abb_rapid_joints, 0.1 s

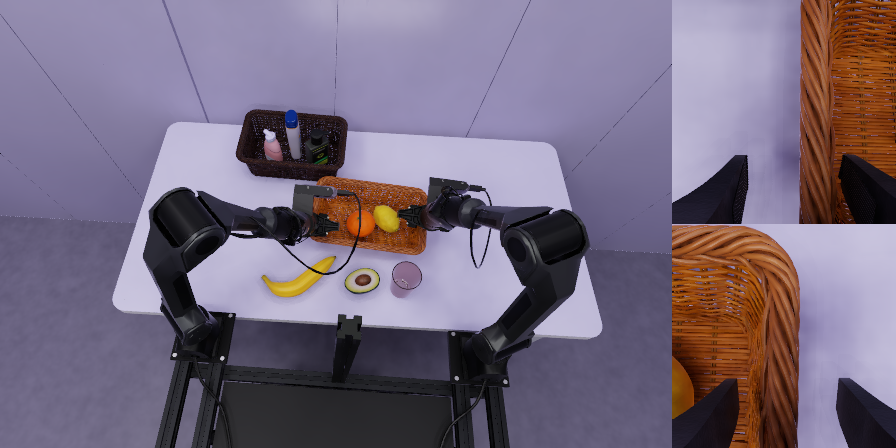R joints 25 99 -43 -37 20 60, 324 -198 58, 41 1 -91, -5 -100 -4, 56. L joints -46 103 -41 76 18 -116, 292 98 57, 50 -7 -87, -5 -100 5, 55. Camera -185 19 953, 47 1 -88, 7 -100 2
T_ROB_R: MoveAbsJ [25.5,99.0,-43.0,-36.7,19.7,59.5], vmax, fine, tool0;
T_ROB_R: g_MoveTo 55.6;
T_ROB_L: MoveAbsJ [-45.8,103.4,-41.2,76.0,18.4,-116.5], vmax, fine, tool0;
T_ROB_L: g_MoveTo 54.8;

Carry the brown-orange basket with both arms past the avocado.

T_ROB_R: MoveAbsJ [26.7,91.5,-45.6,-25.8,28.6,49.1], vmax, fine, tool0;
T_ROB_R: g_MoveTo 55.7;
T_ROB_L: MoveAbsJ [-47.3,95.5,-42.5,55.8,22.9,-95.4], vmax, fine, tool0;
T_ROB_L: g_MoveTo 55.5;
